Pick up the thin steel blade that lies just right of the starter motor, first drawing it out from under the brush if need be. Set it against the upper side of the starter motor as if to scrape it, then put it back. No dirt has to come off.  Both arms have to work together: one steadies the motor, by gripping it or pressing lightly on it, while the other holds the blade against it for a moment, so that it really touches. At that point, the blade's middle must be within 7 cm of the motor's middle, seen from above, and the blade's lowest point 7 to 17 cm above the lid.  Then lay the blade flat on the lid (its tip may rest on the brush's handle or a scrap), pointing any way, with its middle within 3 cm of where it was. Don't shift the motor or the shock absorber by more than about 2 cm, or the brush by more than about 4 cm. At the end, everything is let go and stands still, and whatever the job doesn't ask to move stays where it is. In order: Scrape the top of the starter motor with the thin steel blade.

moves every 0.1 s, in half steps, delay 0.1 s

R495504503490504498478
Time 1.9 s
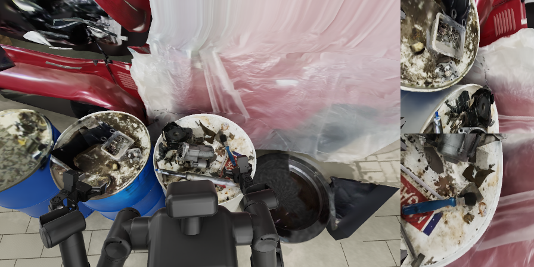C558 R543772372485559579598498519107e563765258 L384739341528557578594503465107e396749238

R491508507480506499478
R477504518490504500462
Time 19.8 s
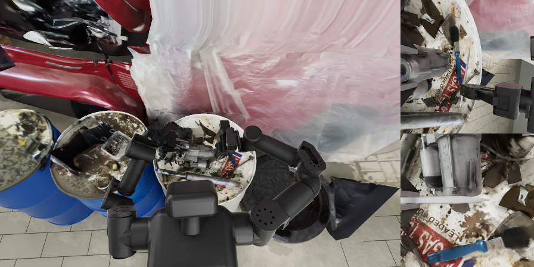C558 R524766379481598506598519507008e603704331 L482755388581558507509500400036e407754315

R548542516495502481492
R534544512495500483492
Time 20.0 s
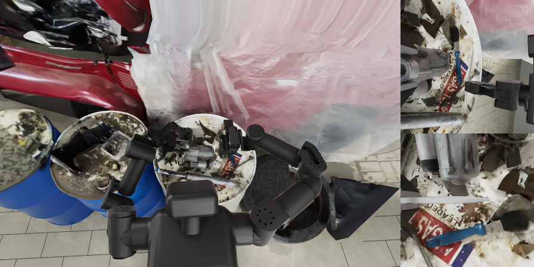C558 R529769380487599505599513506008e603704331 L482755388581558507509500400036e407754315

R519552507496502487492
R505560507496502487492
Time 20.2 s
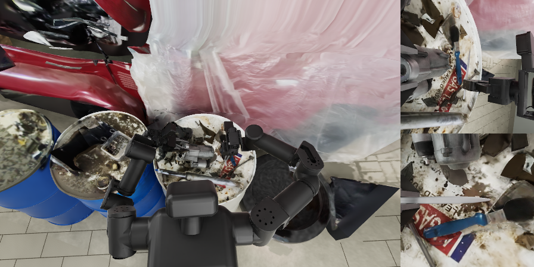C558 R533774381493600503600507505008e601705332 L482755388581558507509500400036e407754315

R500562502494502487492
R497536504497502491492
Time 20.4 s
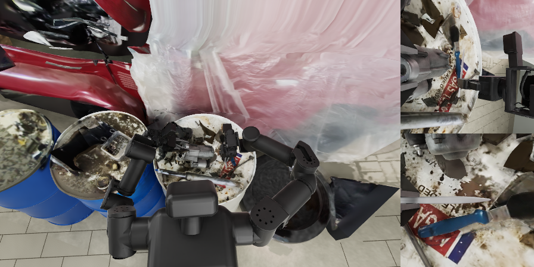C558 R533782381499600500600501505008e599708334 L482755388581558507509500400036e407754315

R499526504e490496509
R499526506e495494507
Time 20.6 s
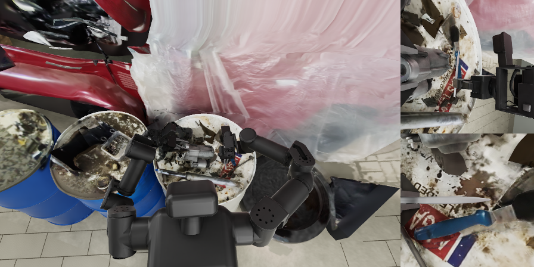C558 R533785381500600499600500504008e598709335 L482755388581558507509500400036e407754315

R501524506
R499518508
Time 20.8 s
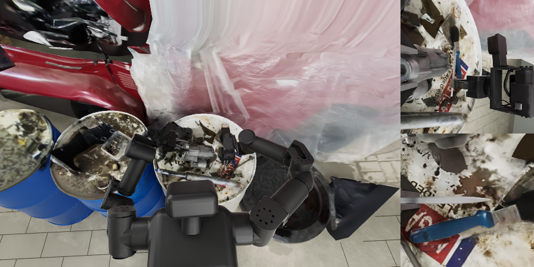C558 R533789381500600500600500504008e597709336 L482755388581558507509500400036e407754315

R499516506
R499510506
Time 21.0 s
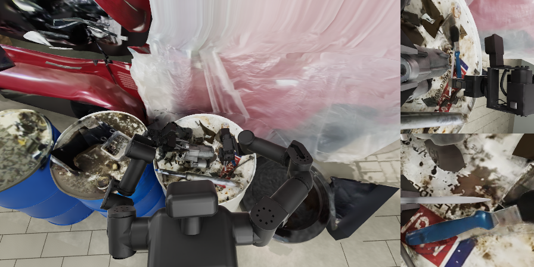C558 R533790381500600500600500504008e597709336 L482755388581558507509500400036e407754315

R499506506
R497506508
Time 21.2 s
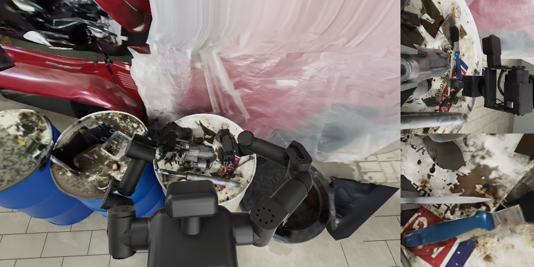C558 R533792381500600500600500504008e596710336 L482755388581558507509500400036e407754315

R497508506
R497508506
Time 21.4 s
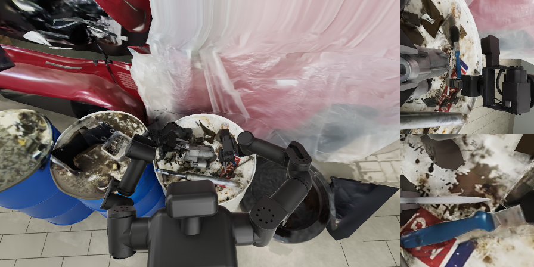C558 R533793381500600500600500504008e596710336 L482755388581558507509500400036e407754315

R499506506e495492505
R499504506e497492506
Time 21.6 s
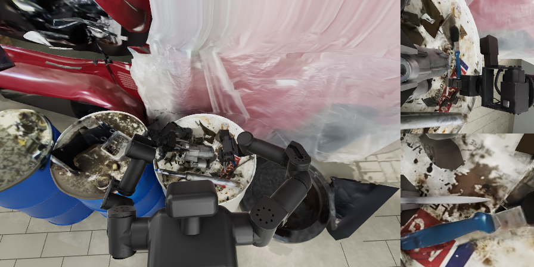C558 R533794381500600500600500504008e596710336 L482755388581558507509500400036e407754315

R501498506
R501496506
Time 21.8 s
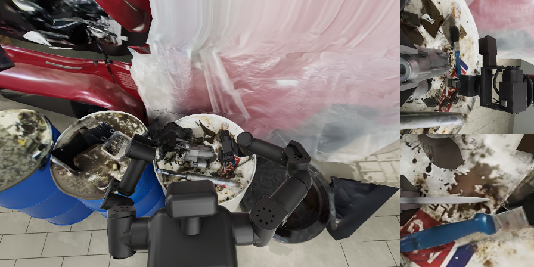C558 R533794381500600500600500504008e596710337 L482755388581558507509500400036e407754315

R501496506
R501496506
R499498506
R499498504
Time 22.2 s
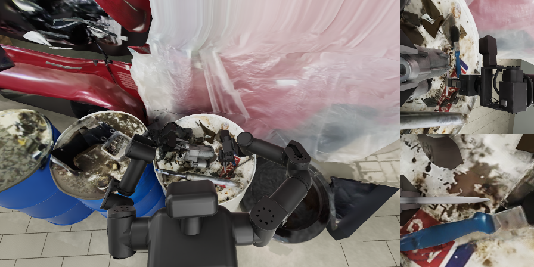C558 R533794381500600500600500504008e596710337 L482755388581558507509500400036e407754315

hold
hold
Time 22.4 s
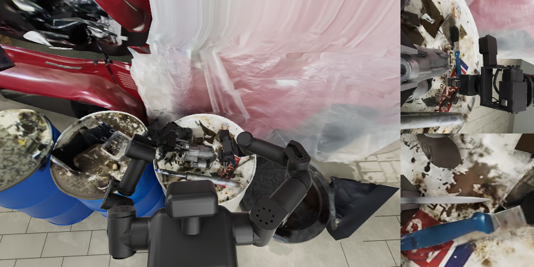C558 R533794381500600500600500504008e596710337 L482755388581558507509500400036e407754315

hold
R500498502500500500514 L500500500500502500523
R500498500500500500513 L500500500500502500523
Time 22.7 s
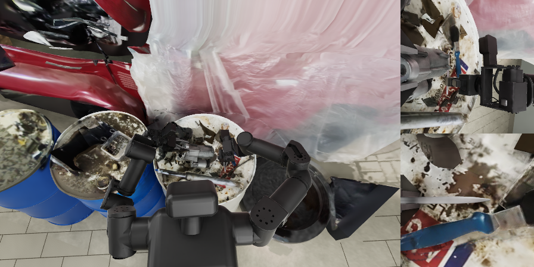C558 R533794381500600500600500504009e596710337 L482754387582557506507499400039e407754315

R500498500500500500511 L497502508502498502518
L496500510502496502505
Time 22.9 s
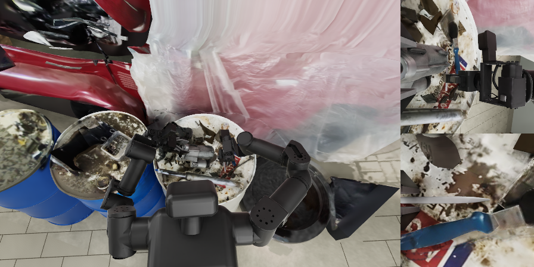C558 R533794381500600500600500504019e596709337 L482755388582557506507499400057e407754315

L497500506
hold
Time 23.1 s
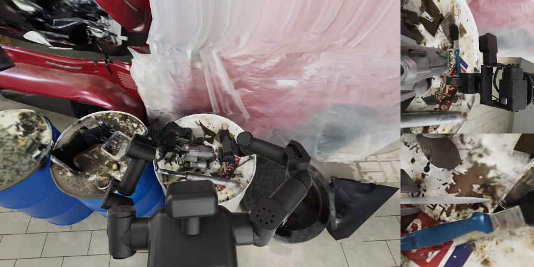C558 R533794381500600500600500504020e596709337 L482755388582558506508499400057e407754315

hold
R500490500500500500506 L493492503500500500527
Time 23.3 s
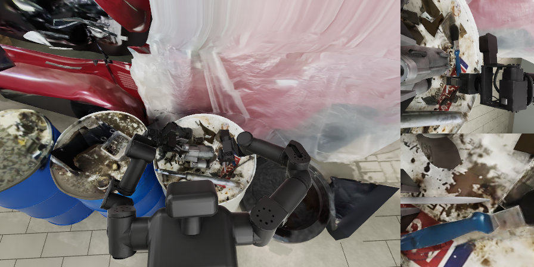C558 R533794381500600500600500504020e596709337 L482755388581558507508500400058e407754315

R500480500500500500506 L488486502500500500527
R498472502500498500505 L482480499500500500540
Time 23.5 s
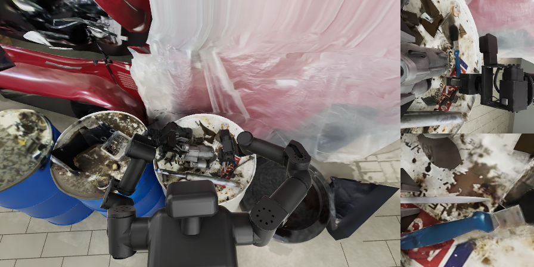C558 R533793381500600500600500504023e596709337 L482754388581558506508500400073e407754315

R500470500 L480478499500500500526
R500470502 L480478499500500500517
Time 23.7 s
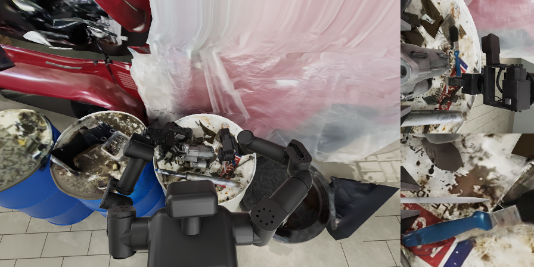C558 R533790381500600500600500504025e596708337 L480752388581558506508500400095e406753315

R500470502 L480478499500498500505
R498480500 L486484500
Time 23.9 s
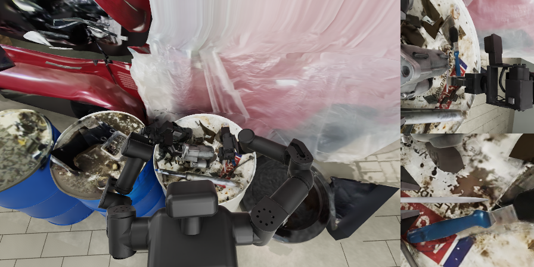C558 R533786381500600500600500504026e597707336 L478749388581558507508500400106e405752316

R500480500 L486484500e479486503
R500476498 L484482497e477482504
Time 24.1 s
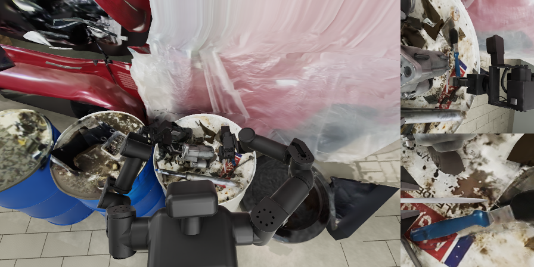C558 R533785381500600500600500505026e597706336 L477748388582557507508500400106e404751316

R500468502 L480480501
R500468502e504472503 L482480499
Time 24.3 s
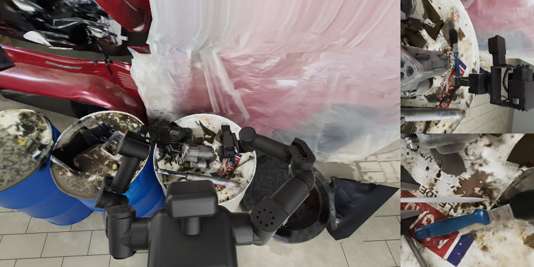C558 R533782381500600500600500504026e598704336 L475746388581558507509500400106e402749316

R500480502e502474502 L486486500
R502492502 L494494499
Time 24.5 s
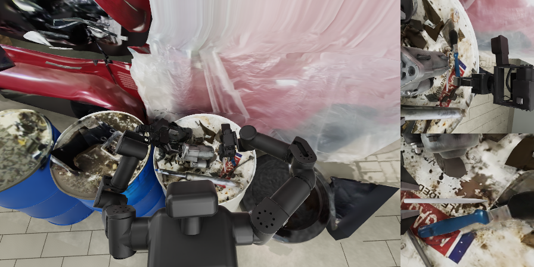C558 R533779382500600500600500505026e598702336 L474745388581558507509500400106e401749317

hold
hold
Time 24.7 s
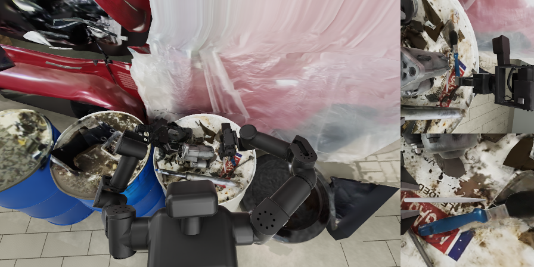C558 R533779382500600500600500505026e598701336 L474744388581558507509500400106e401749317

hold
hold
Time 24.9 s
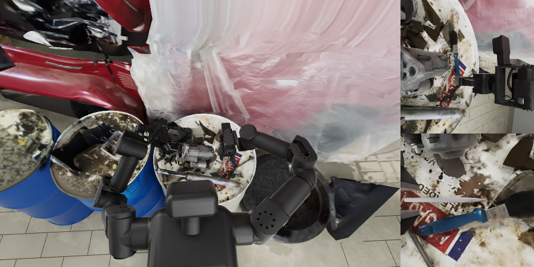C558 R533779382500600500600500505026e598701336 L474744388581558507509500400106e401749317

hold
hold
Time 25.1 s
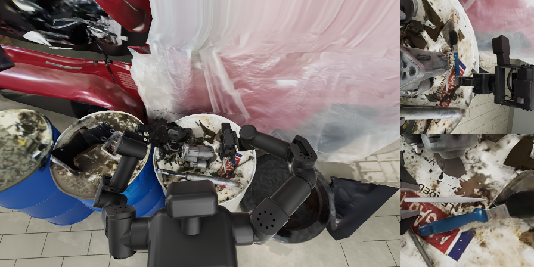C558 R533779382500600500600500505026e598701336 L474744388581558507509500400106e401749317

hold
hold
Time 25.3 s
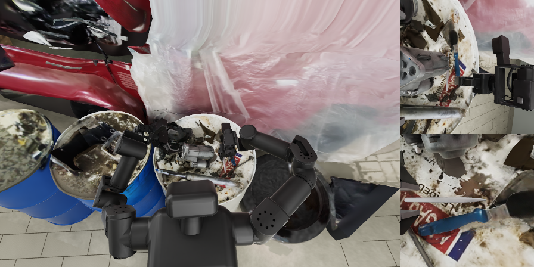C558 R533779382500600500600500505026e598701336 L473744388581558507509500400106e401749317

hold
hold
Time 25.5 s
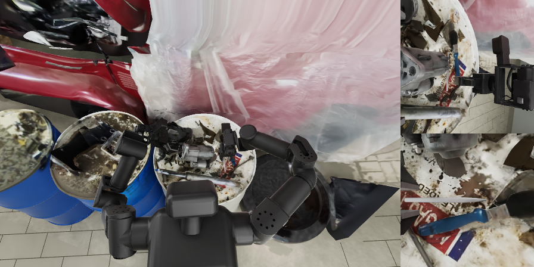C558 R533779382500600500600500505026e598701336 L473744388581558507509500400106e401749317

hold
hold
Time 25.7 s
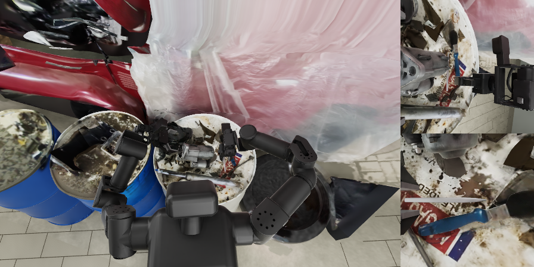C558 R533779382500600500600500505026e598701336 L473744388581558507509500400106e401749317

hold
hold
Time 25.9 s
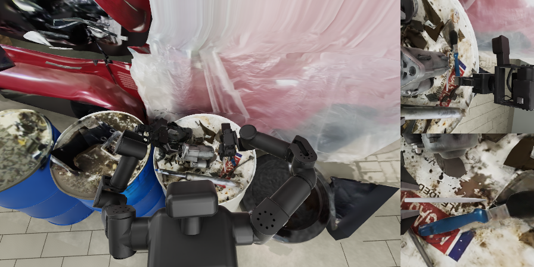C558 R533779382500600500600500505026e598701336 L473744388581558507509500400106e401749317

done
